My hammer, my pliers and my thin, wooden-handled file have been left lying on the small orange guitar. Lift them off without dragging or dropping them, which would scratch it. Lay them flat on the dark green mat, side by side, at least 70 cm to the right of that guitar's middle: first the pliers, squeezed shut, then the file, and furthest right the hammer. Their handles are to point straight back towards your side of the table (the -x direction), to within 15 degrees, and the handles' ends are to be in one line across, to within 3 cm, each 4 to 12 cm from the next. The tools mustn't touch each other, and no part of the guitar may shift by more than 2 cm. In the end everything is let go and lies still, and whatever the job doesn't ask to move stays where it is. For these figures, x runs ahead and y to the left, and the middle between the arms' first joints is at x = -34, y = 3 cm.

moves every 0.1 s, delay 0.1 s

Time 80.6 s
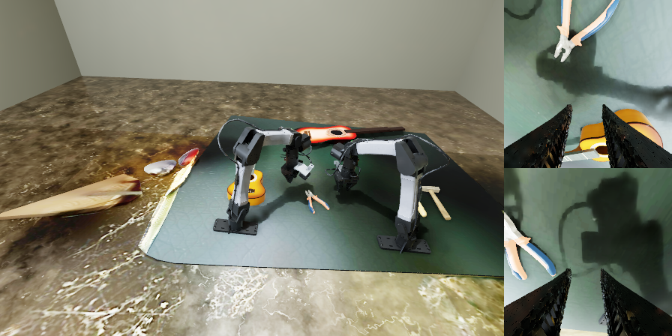C535 R607714504497600503599503513043 L545703512506600505440507420044

R472494490497499497500 L458485501500494501500
R472495489497500497500 L459485500501495501500
R472494490496500497500 L458486497500496502500
R467494492497499497500 L455486497500495502500
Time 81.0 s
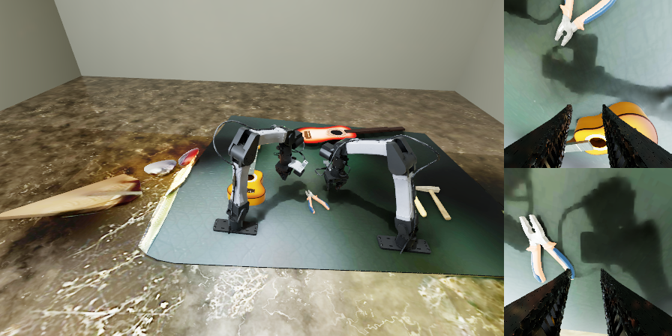C535 R594713505496600503599503515043 L538701515507600507446509416044

R473494490497499497500 L459487497500496502500
R480495488496500496500 L461488494500497503500
R486494488496500496500 L463490492499498503500
R486495489496500496500 L464490492499498503500
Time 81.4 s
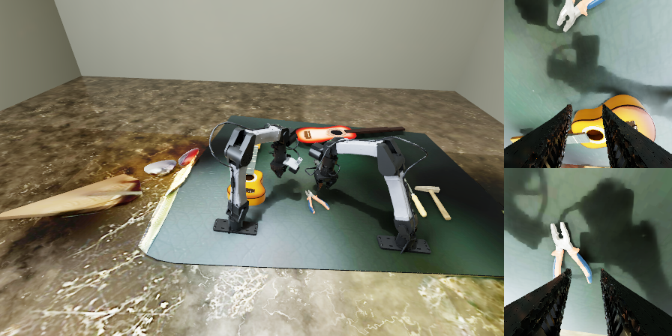C535 R583713506496600503598504518043 L532699517508599509451512414044

R489495488496500496500 L465490491499498503500
R492496487496500496500 L468491489498499503500
R495496487497500496500 L469492488498499504500
R497495488497500496500 L470493487498499504500
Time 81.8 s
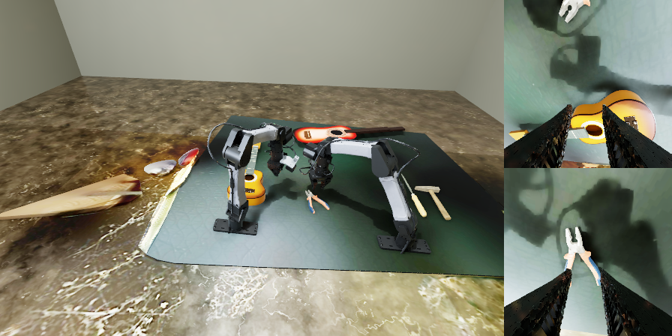C535 R578713506496600503598504519043 L529698519508599511453513413044

R497495488497500496500 L470493486497499504500
R497495489497500496500 L470492486497499504500
R497496489497500496500 L470492486498499504500
R500496488497500496500 L471492485497499504500
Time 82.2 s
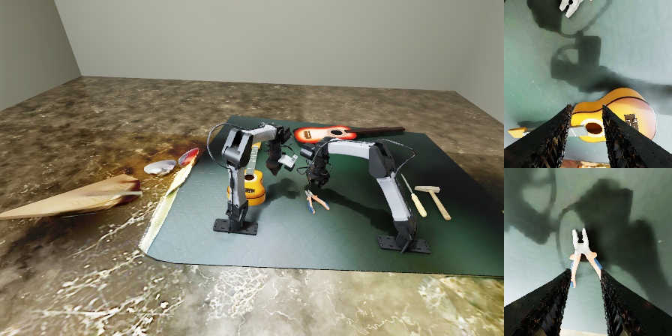C535 R575713506496600503598504519043 L528698520508599511454514412044

R503496488497500496500 L473493484497500504500
R505496488497500496500 L474494484497500504500
R505496489497500496500 L475494483497500504500
R505496489497500496500 L475494483497500504500
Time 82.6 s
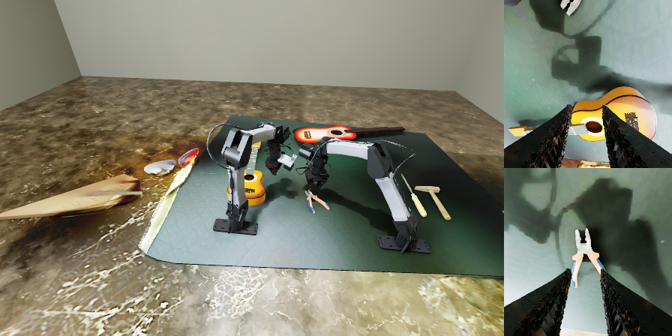C535 R574713506496600502598503519043 L527697520508599512454514412044

R505496489497500496500 L475494483497500504500
R506496489497500496500 L475494483497500504500
R505496489498500496500 L475494483497500504500
R505496489498500497500 L475494483497499504500
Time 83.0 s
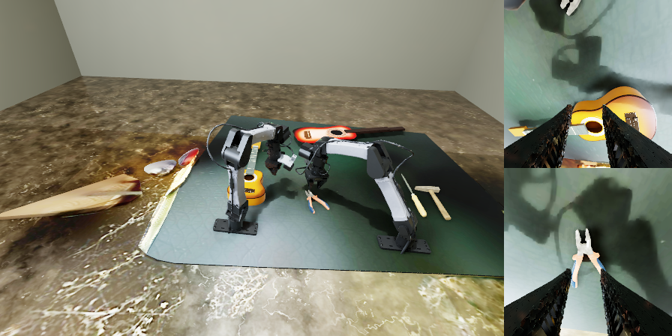C535 R574713506496600502598503519043 L526697520508599511454514412044

R505496489498500497500 L478494485497499504500
R505496489498500497500 L485496488497500503500
R505496489498500497500 L488499490497500503500
R505496489498500497500 L489499491497500503500
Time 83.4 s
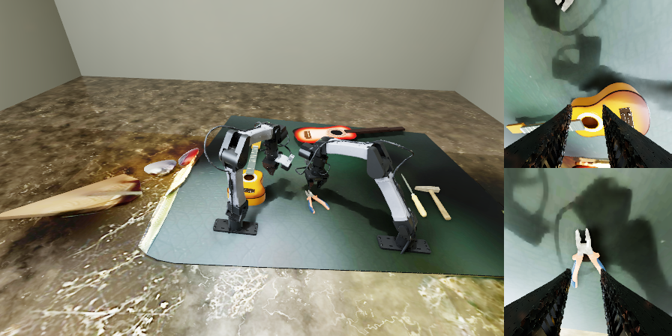C535 R574713506496600502598503519043 L524696518508599511454514412044

R506496490498500497500 L489499491497500503500
R506496492498500497500 L489499491497500503500
R505496495 L489499491497500503500
R504496497 L489499491497500503500
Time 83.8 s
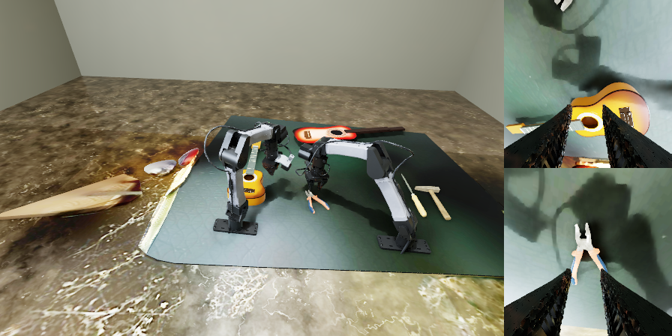C535 R575713504499600500598501519043 L523696518507599511454513412044

R503496499 L490499491497500503500
R502496499 L491499493498500502500
R502496499 L494499495
R502496499 L495499496
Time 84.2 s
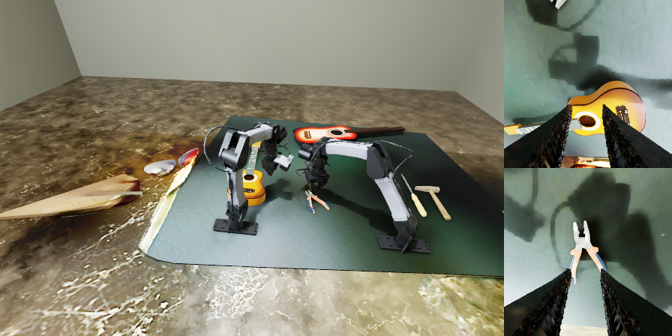C535 R575713503499600499598501519043 L522696517506599509454511412044

R502496499 L496499496
R502496499 L496499497
R502496500 L497499497
R502496499 L497499497
R501496500 L497499497
R501496500 L497499497
R501496500 L497499497
R501496500 L497500497
R501496500 L498500498
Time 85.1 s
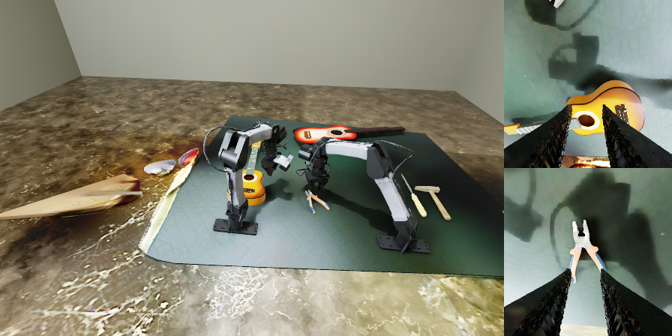C535 R575713503500600499598501519043 L521696516506599509453511412044

R501496500
R501496500
R501496500
R500500500501499500540
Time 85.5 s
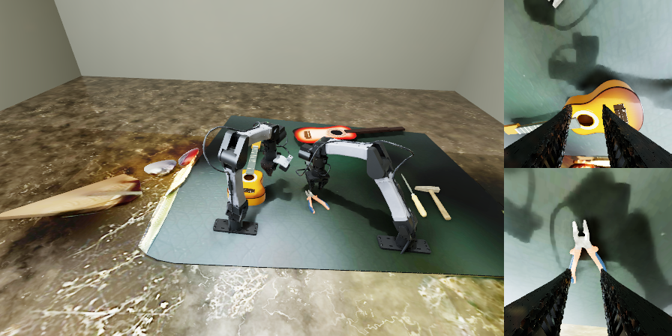C535 R575713503500600499598501519043 L521696516506599509453510412044

R498505499501497500540
R497516498501493500530
R496524497501491500511
R496525499501490501506
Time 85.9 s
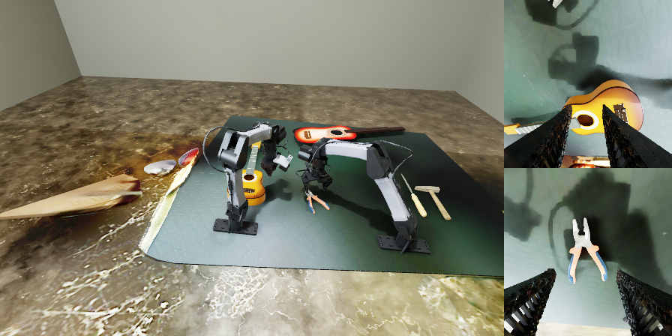C535 R576716501502600498598499522093 L521696516506599509453510412044

R494522503502492502500
R493520506503494503500
R494521506503495503500
R495520505502496502500
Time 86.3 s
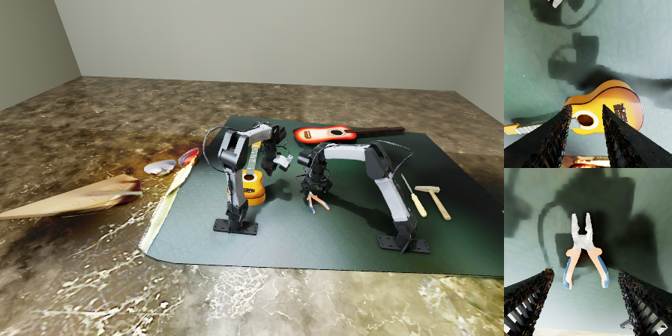C535 R576721501501600498597499526093 L521696516506599509453510412044

R495518505502496502500
R495517505502496502500
R496519504501496501500
R497520503501496501500
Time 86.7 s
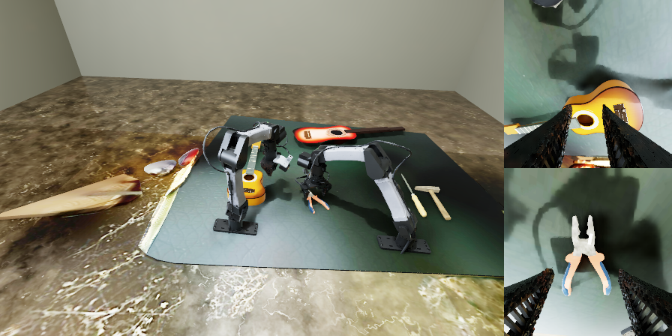C535 R575724501500600499596500527093 L521696516506599509453510412044

R497518503501497501500
R498518502501497500500
R497514502
R497513503
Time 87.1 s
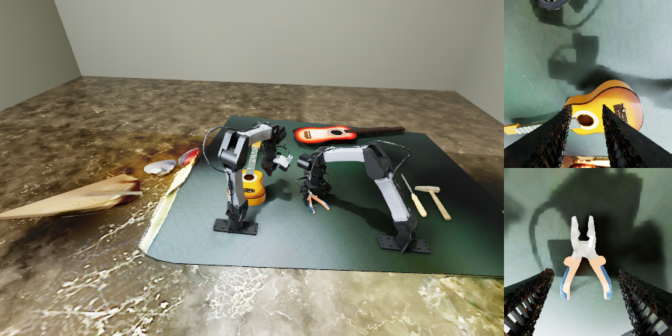C535 R575725501499600500596501528093 L521696516506599509453510412044

R498513502
R499513502
R499513502
R499513502
R499513502
R499513502
R499513502
R499513502
R500512501
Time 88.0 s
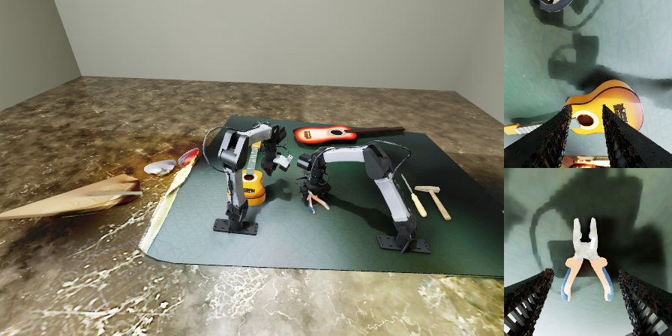C535 R575726502499600500596501529093 L521696516506599509453510412044

R500509501
R500504501
hold
hold
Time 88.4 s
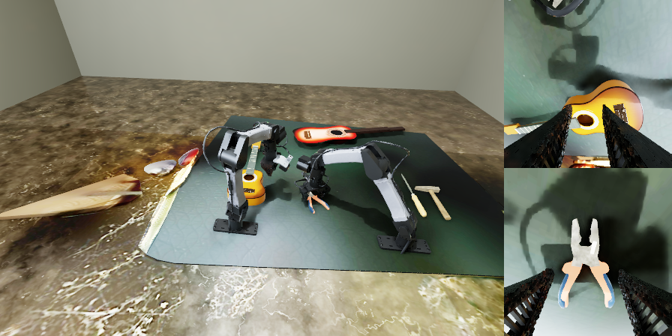C535 R575728502500600500595500530093 L521696516506599509453510412044

hold
R500501500500500500460
R500501500500500500460
R500501500499500500460
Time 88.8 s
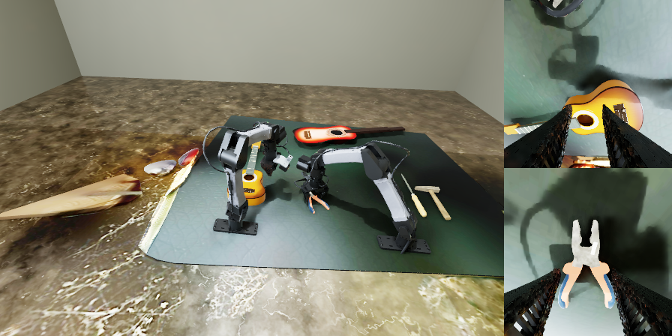C535 R575728502500600500595500530054 L521696516506599509453510412044

R500500500499500500460
R500501499499500500460
R499500499499500501460
R499500499499500501460
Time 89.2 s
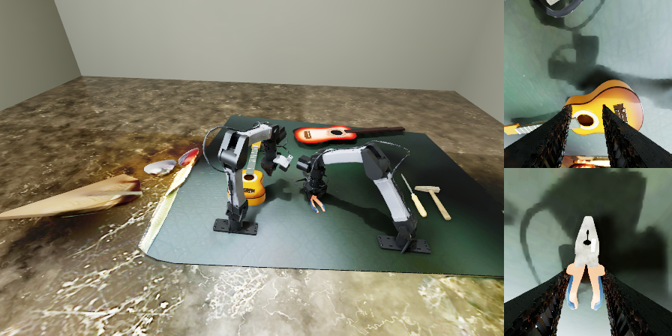C535 R575728502500600501595500530050 L521696516506599509453510412044

R500496499
R500491499
R499479499
R499467499
R499452499
R499442500
R502456497
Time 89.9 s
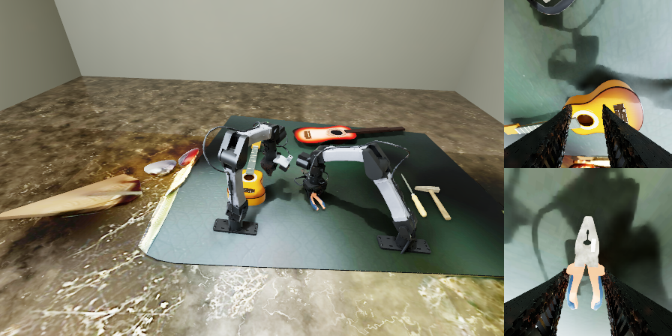C535 R574722503499600501595500530050 L521696516506599509453510412044

R506474495
R509489492497500498490
R507491494
R505491495
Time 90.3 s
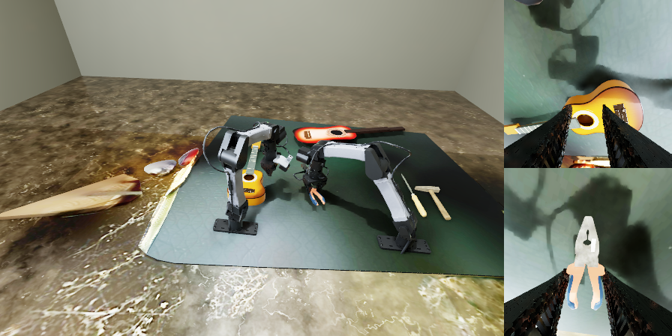C535 R573717503499600501595501531050 L521696516506599509453510412044

R505491495
R505491495
R505491495
R505491495
R505491496
R504491497
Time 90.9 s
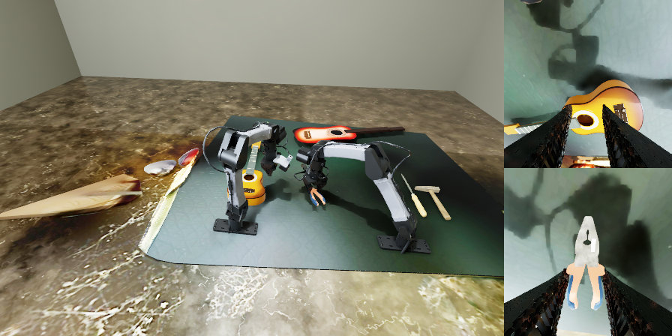C535 R574717503500600500595500531050 L521696516506599509453510412044

R503491497
R503491497
R503491497
R503491497
R503491497
R503491498
R502491498
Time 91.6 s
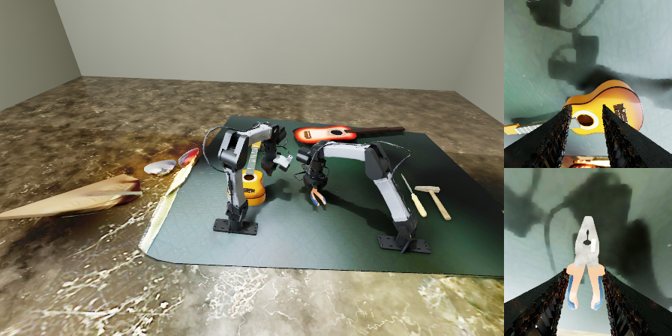C535 R574717502501600500595500531050 L521696516506599509453510412044

R501491499
R501491499
R501491499
R501491499
R501491499
R501491499
R500491500
R500491500
R510490499501502502490
R520489499501502502490
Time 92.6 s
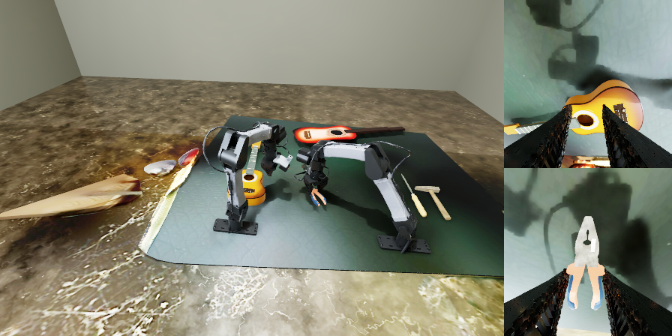C535 R575717502502600499595499531050 L521696516506599509453510412044

R533488498501504502490
R538481504503505505490
R539478509505506507490
R539480510506506507490
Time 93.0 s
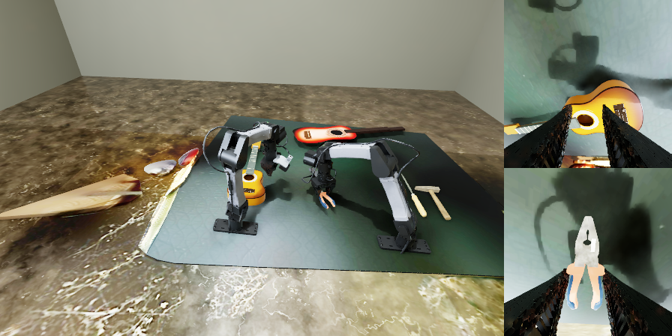C535 R589717499506600495596496527050 L521696516506599509453510412044

R537484508506505507490
R537487506505505506490
R525489507505503506490
R525489508505503506490
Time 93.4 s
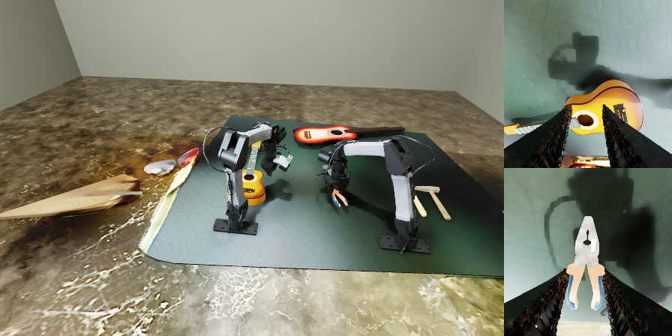C535 R603715498504600495598497521050 L521696516505599509453510412044

R528490507505503506490
R537491505505504505490
R528490506505504505490
R527490506505503505490
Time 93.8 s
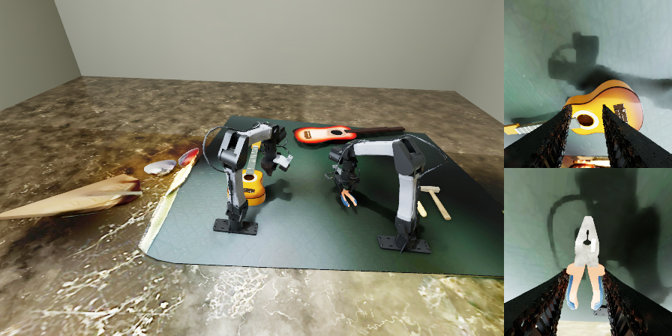C535 R614715498503600495599497516050 L521696516505599509453510412044

R529492506505503504490
R537493504505504504490
R529492505505503504490
R529492506505503504490
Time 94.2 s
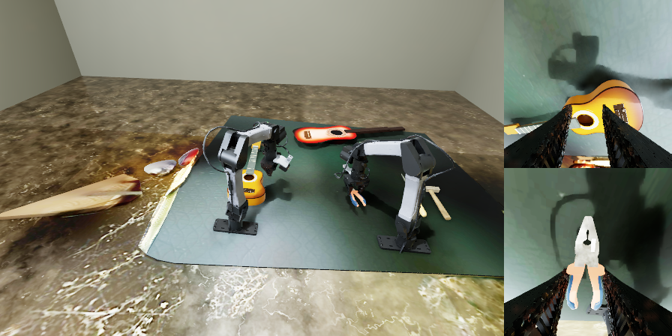C535 R626715498502600495599498511050 L521696516505599509453510412044

R531493506505502504490
R538495504505503503490
R530494505505503503490
R529494505505502503490
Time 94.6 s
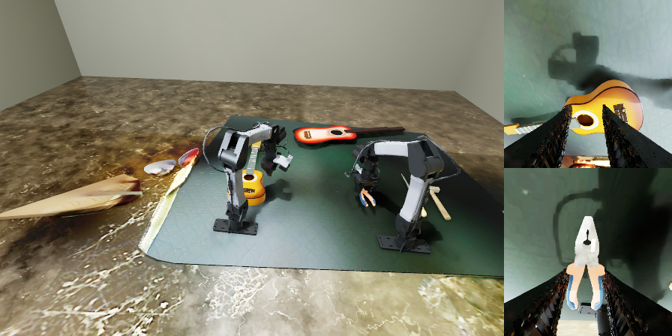C535 R637714498501600495600499506050 L521696516505599509453510412044

R532494505505502503490
R540495504505503502490
R531495504505502502490
R529495504505501502490
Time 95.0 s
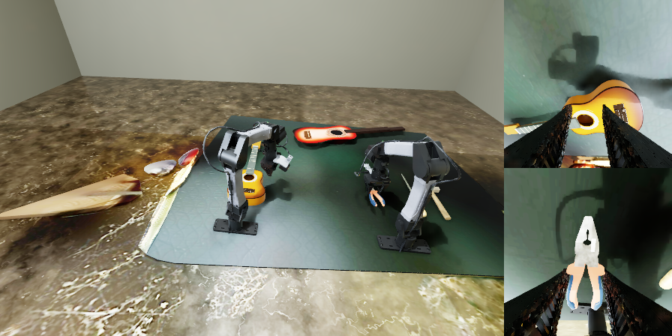C535 R649714498501600495600500501050 L521696516505599509453510412044

R533495504505501502490
R541495504505503501490
R532495504506502501490
R530497504506501501490
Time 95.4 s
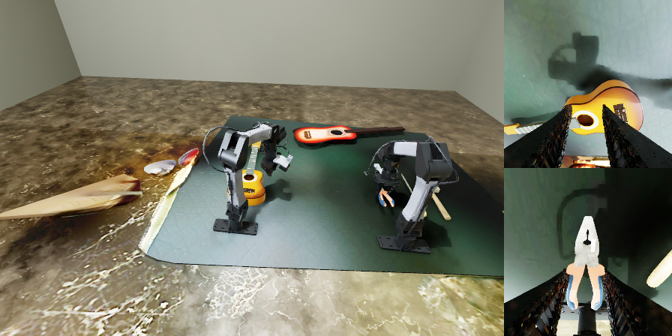C535 R660714497500600495600500496050 L521696516505599509453510412044

R533499504506501501490
R541500504505503501490
R533500505505502500490
R529508506505501500490
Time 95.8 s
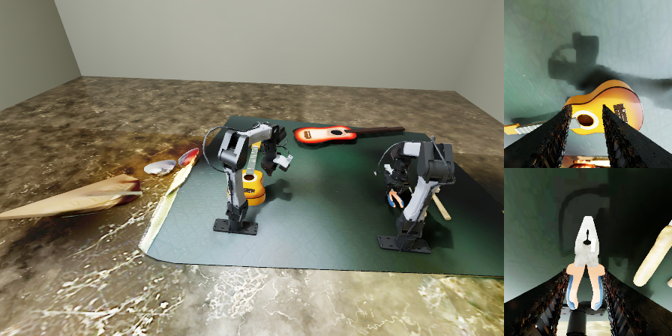C535 R671715496499600496600501492050 L521696516505599509453510412044

R529516506504501500490
R533523506504502500490
R528521505503502500490
R517522507504500500490
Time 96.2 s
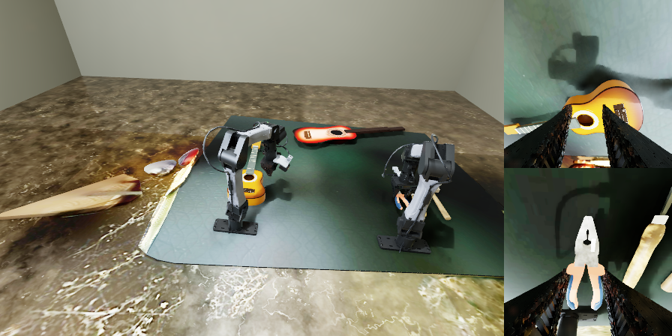C535 R680720496499600496599501489050 L521696516505599509453510412044

R509522509504499500490
R507524509504500500490
R507522508503501500490
R507518508504501500490
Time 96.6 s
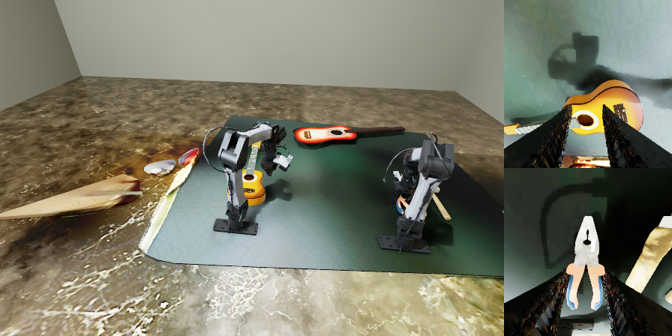C535 R681725496499600496600501491050 L521696516505599509453510412044

R507514508504501499490
R506513507504501499490
R505510506504502500490
R505505506503502500490
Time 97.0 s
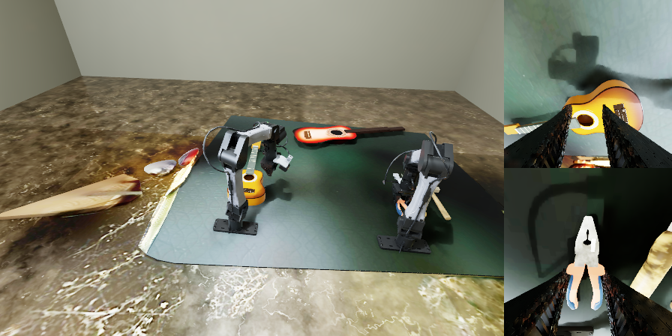C535 R682728496499600497600501491050 L521696516505599509453510412044

R504501505503502500490
R505501505503502500490
R505501506503501500490
R505501506504501500490
R505501506504502500490
R505501506503502500490
R505501506503502500490
R505501506504502500490
R505501506503502500490
R505501506503502500490
R505501506503502500490
R505501506503502500490
R505501506503502500490
R505501506503502499490
R505501506503501499490
R505501506503501499490
R505501506503501500520
R505501506503501500520
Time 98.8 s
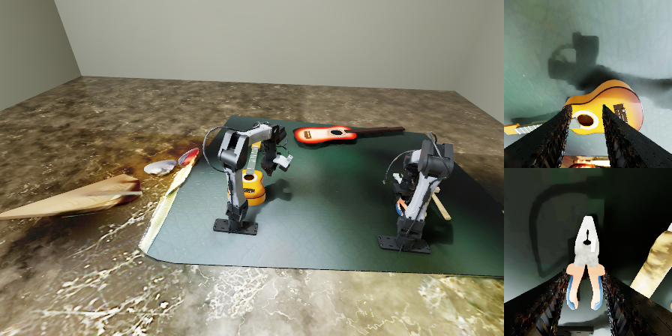C535 R682728496498600497600501491051 L521696516505599509453510412044

R505501506503501500518
R503501506503501499500
R502501506
R502501505
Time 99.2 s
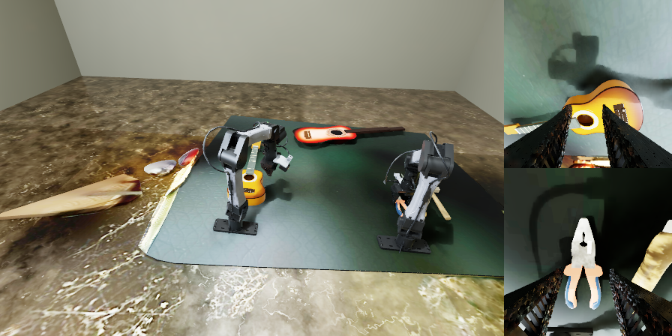C535 R683728497499600499600501490069 L521696516505599509453510412044

R501493504
R501485503
R504467501503501500500
R508449499504502501500
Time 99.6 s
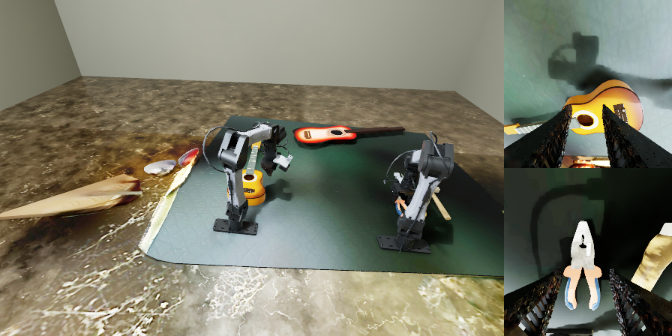C535 R683727497499600499600501490069 L521696516505599509453510412044

R518436492507502501500
R524433484508502501500
R527441475506500502500
R526448472505499502500
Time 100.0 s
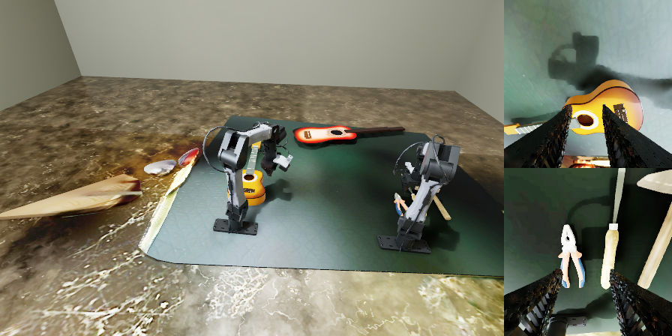C535 R694709496502600508599499484069 L521696516505599509453510412044

R523458475505497502500
R520464478505496502500
R508477487504496502500
R499488495503495502500
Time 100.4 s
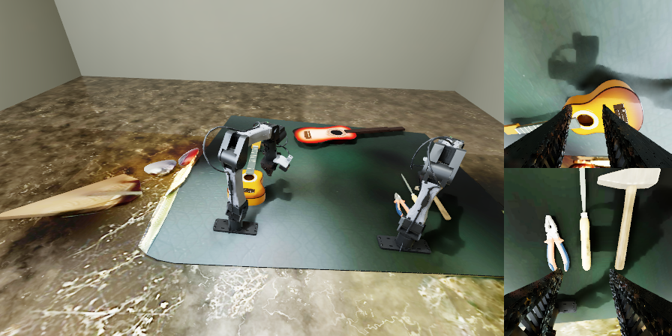C535 R704700488503599511598499482069 L521696516505599509453510412044

R492495500503496502500
R492495501503497501500
R492495501503498501500
R492495501503498501500
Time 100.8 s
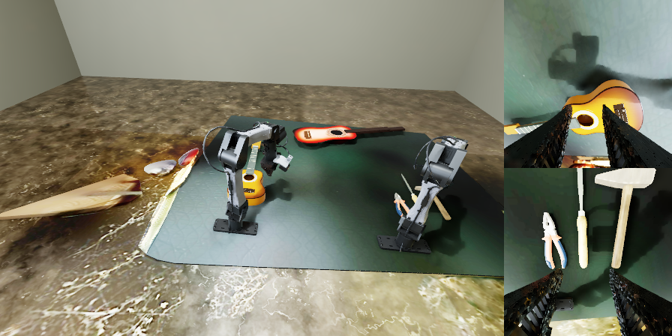C535 R704700488502599511599500484069 L521696516505599509453510412044

R492495500503498501500
R492495501503498501500
R492495500503499501500
R492496500503499502500
R492496500503499502500
R492496501503499502500
R492496501503499501500
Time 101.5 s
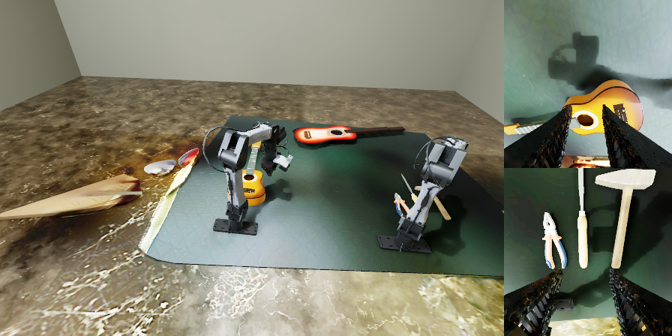C535 R704699488502599511599500485069 L521696516505599509453510412044

R492496501502499501500
R492496500502499501500
R493496500
R493496500
R493496500
R493496500
R493496500
R493496500
R494497500
R495499500
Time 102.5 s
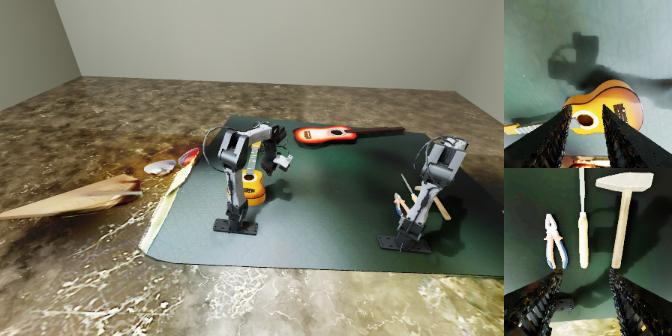C535 R704698488503599513599500485069 L521696516505599509453510412044

R495501500
R495501499
R496501499
